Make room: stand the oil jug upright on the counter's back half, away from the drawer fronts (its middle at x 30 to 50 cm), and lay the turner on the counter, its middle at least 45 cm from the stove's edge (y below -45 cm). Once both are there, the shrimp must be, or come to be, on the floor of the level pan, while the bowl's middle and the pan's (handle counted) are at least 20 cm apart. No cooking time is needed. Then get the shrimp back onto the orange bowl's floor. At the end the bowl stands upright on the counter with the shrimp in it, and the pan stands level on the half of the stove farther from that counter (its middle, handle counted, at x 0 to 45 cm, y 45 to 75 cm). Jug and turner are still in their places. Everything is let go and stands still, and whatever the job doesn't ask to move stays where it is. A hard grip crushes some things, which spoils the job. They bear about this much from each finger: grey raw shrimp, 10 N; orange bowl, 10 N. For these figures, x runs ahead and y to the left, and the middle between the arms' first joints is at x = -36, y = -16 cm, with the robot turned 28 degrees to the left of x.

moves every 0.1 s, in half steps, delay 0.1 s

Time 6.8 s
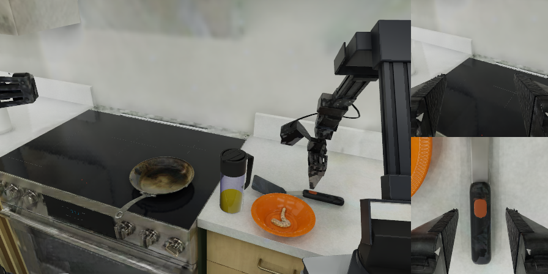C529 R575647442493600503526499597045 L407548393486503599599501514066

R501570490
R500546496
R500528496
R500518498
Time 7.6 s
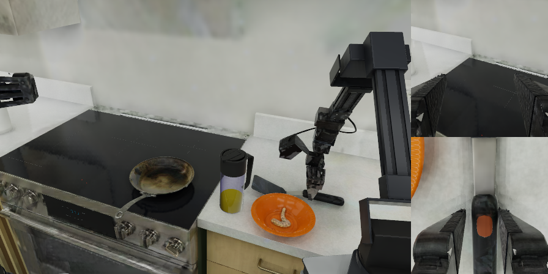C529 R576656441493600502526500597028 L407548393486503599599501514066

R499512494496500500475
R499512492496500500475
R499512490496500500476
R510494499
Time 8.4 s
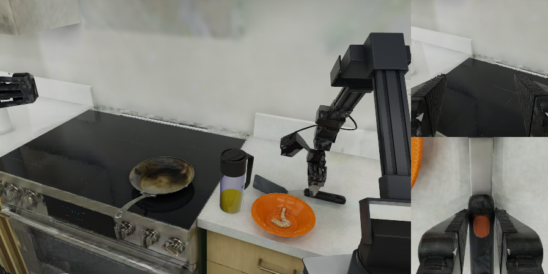C529 R577654441493600498525503597025 L407548393486503599599501514066

R535428517506502499490
R519452512
R515466511506502499490
R511476511
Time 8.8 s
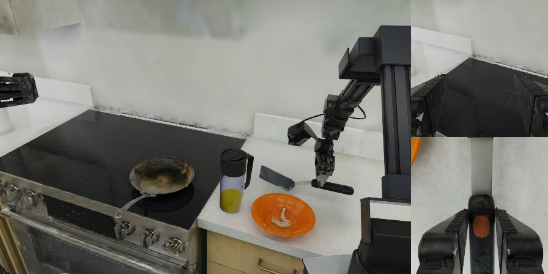C529 R581647442493600498525503597025 L407548393486503599599501514066

R511478511
R509478509
R511478511
R509484507
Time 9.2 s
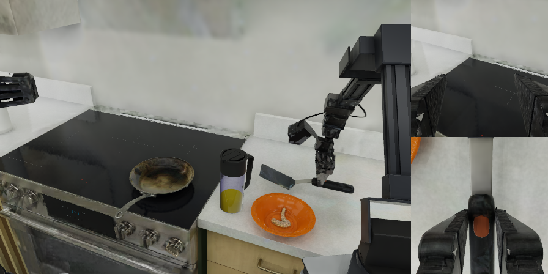C529 R581645442493600500525502597025 L407548393486503599599501514066

R508492505
hold
hold
hold
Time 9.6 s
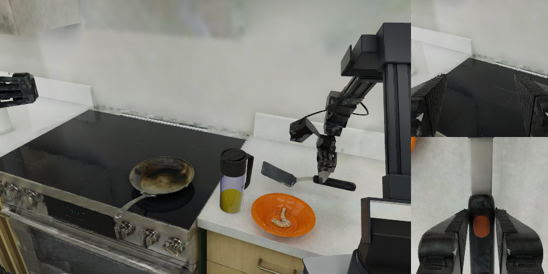C529 R582644443493600501526501597025 L407548393486503599599501514066

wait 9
R519498490500508500490
R540500479500518498490
R575502462500534498490
R599502446498542496490
R614504437499548494490
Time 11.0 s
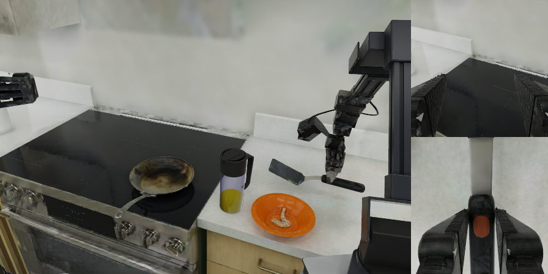C529 R591643441495600503538499593025 L407548393486503599599501514066

R616502436501550494490
R616504436500552496490
R614504433498552496490
R612506433498552496490
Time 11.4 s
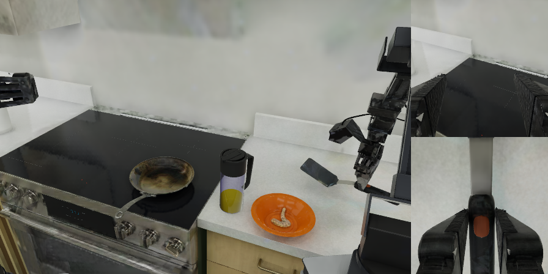C529 R612642431500600506565496576025 L407548393486503599599501514066

R614504433499550494490
R591528443498540496490
R570550456498532498490
R534574473498516500490
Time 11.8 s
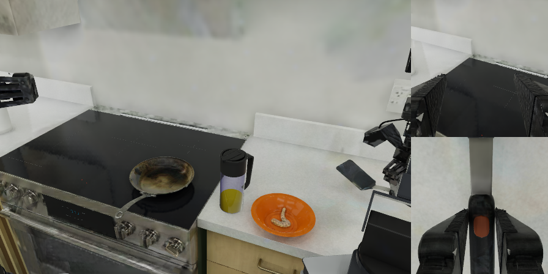C529 R631643422505600506584492554025 L407548393486503599599501514066

R509584485498506502490
R497576490
R495564490
R495544492
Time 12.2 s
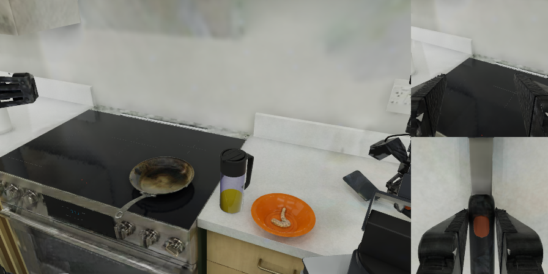C529 R634652421506600506586491550025 L407548393486503599599501514066

R493530489
R495522492
R491522489
R493520489
R493520489
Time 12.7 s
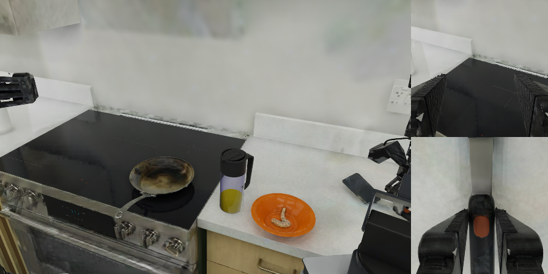C529 R634655421506600507586491550025 L407548393486503599599501514066

R495516492
R495514492
R495510494496500502528
R496506496498498500528
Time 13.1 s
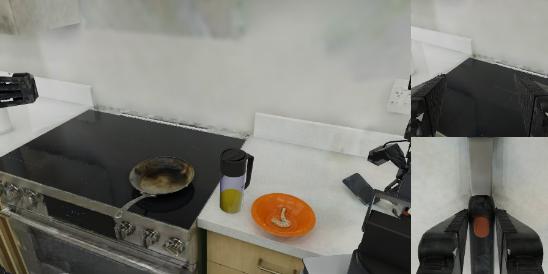C529 R634656420505600506586492550027 L407548393486503599599501514066

R498502498498500500523
R498498500500500500505
hold
hold
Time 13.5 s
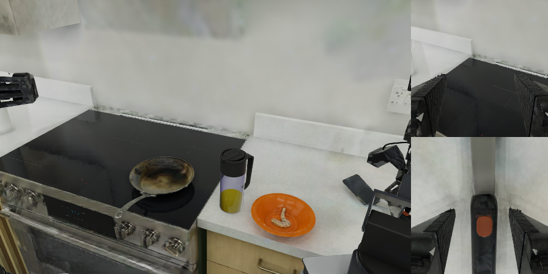C529 R633657419505600505586493550052 L407548393486503599599501514066

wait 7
R500474500
R500452502
R496412506502496498500
R489384509502494496500
R463378515504480494500
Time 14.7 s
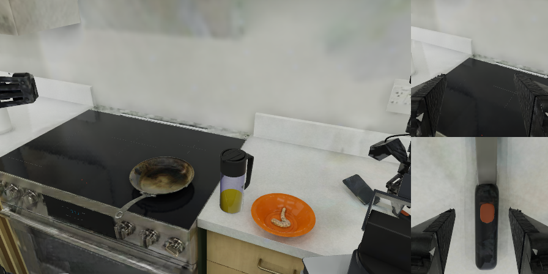C529 R633649419505600504586494551052 L407548393486503599599501514066

R438384521506470495500
R411404529509456493500
R395420529509450491500
R389430529511446491500
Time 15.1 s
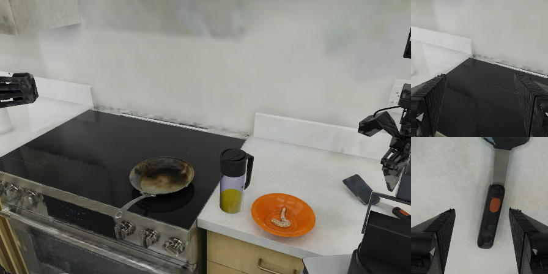C529 R621630422507599509574489566052 L407548393486503599599501514066

R387434531511446491500
R387440531509446493500
R385444528508444495500
R381448528504444498500
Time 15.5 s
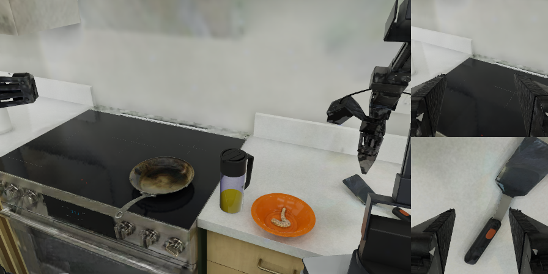C529 R601619428507598517548482586052 L407548393486503599599501514066

R379454528502444502500
R377462528498444506500
R377462534497444510500
R374466538493442513500
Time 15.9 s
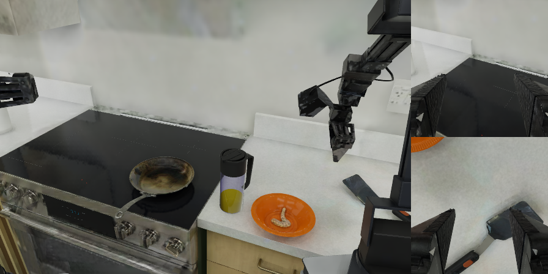C529 R580613432498598518515483597052 L407548393486503599599501514066

R372470537491442517500
R371482535484440521496
R369492533478440522500
R367498533474440524495
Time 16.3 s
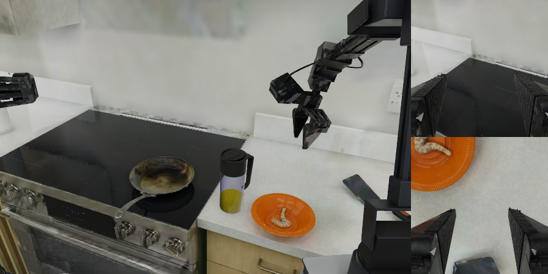C529 R558607438483598507480489597050 L407548393486503599599501514066

R365500531474440526500
R373502527474442524500
R381500526476446522500
R412498521483460517500
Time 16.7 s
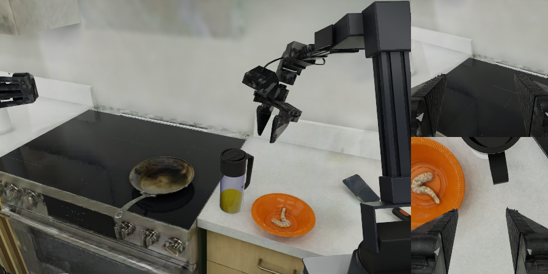C529 R535608442471594483448499585046 L407548393486503599599501514066

R437500515487472513500
R467498511493486507500
R485498507498494504500
R496498506
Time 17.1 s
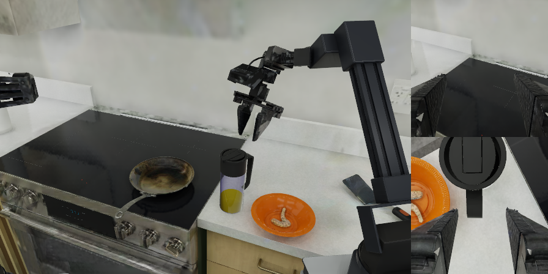C529 R525608444468590472435501576046 L407548393486503599599501514066

R498500504
R498498504
R498498506
R498500504
hold
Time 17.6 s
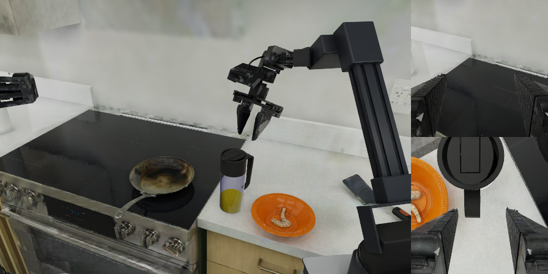C529 R525608445468590472435501576046 L407548393486503599599501514066

hold
hold
R504524494504500494500
R511546487511502489500
R512578477513502483500
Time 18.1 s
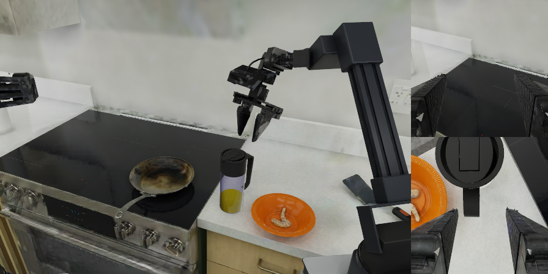C529 R525611445469591473435501576046 L407548393486503599599501514066

R508584473517502483500
R496582476513500489500
R490578477507498493500
R485558483
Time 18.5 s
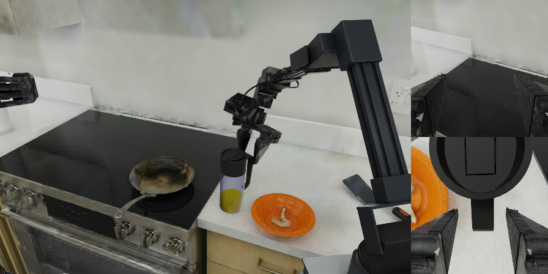C529 R526626441476595480436500577046 L407548393486503599599501514066

R490554479
R495534484498500500490
R499518488498500500490
R501510490498500500494
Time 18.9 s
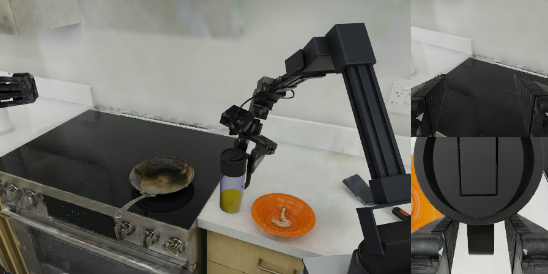C529 R524632440477596482436499577039 L407548393486503599599501514066

R501508490
R501510488
R503508488
R501506492498500498464
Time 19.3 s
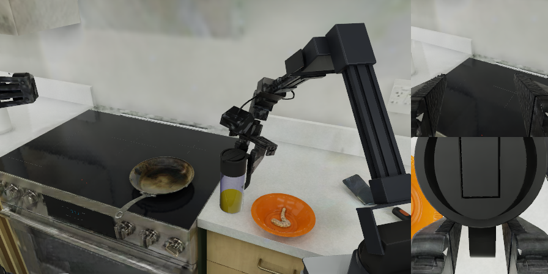C529 R524633439477595481436499577036 L407548393486503599599501514066

R500504496498500498464
R498500496498500500478
R500502498498500500482
R498504496498500500482
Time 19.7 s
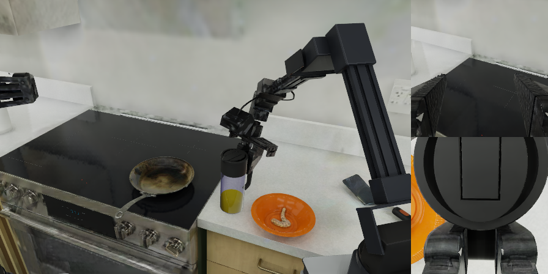C529 R524633439477595481436500577018 L407548393486503599599501514066

R498502498500500500482
R498484500
R500468500
R500440500
R498412506
R497392514508502503490
R494384520510502503490
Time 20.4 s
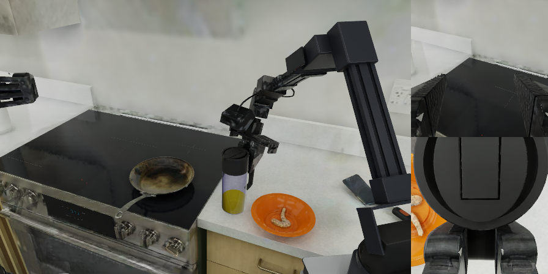C529 R525629436479595476435505576018 L407548393486503599599501514066

R494400522510500503490
R494418520510500503490
R496438520510502503490
R494450520512502505490
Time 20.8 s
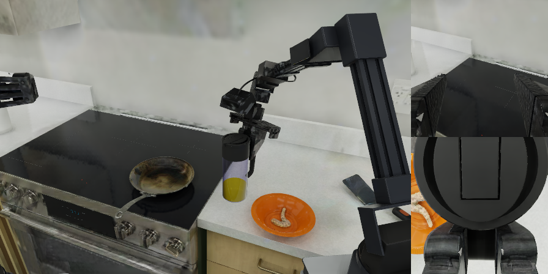C529 R525619436479595475435506576018 L407548393486503599599501514066

R494456520512502505490
R494458520512502505490
R494460520512500505490
R495460518512502505490
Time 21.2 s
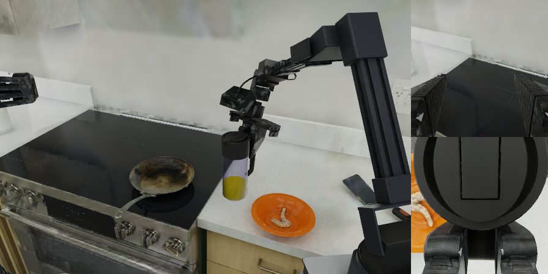C529 R525618436479595476435505576018 L407548393486503599599501514066

R495468514508502503490
R497480512
R499492506
hold
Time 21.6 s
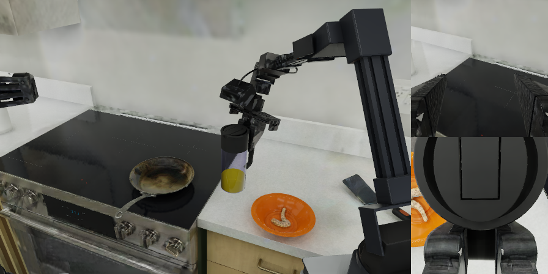C529 R524614438478595480436501577018 L407548393486503599599501514066

hold
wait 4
R517500517500512500490
R531500535500522500490
R561504559500540500490
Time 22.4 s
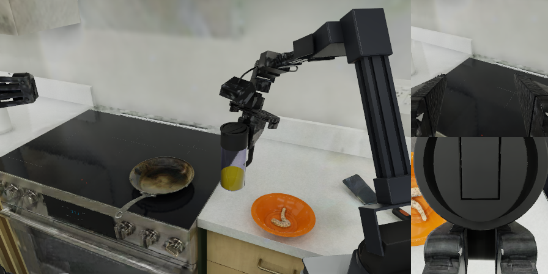C529 R525612440477596482438500579018 L407548393486503599599501514066

R584514573496552500490
R602526577494560499490
R606526573494560499490
R609526565496560502490
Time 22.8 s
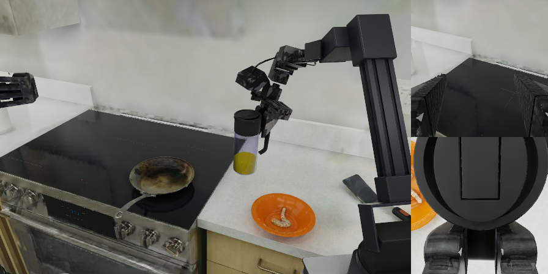C529 R538610453473596491466499594018 L407548393486503599599501514066

R609526559496560502490
R608526551496560502490
R613526546496560500490
R615524546498562500490
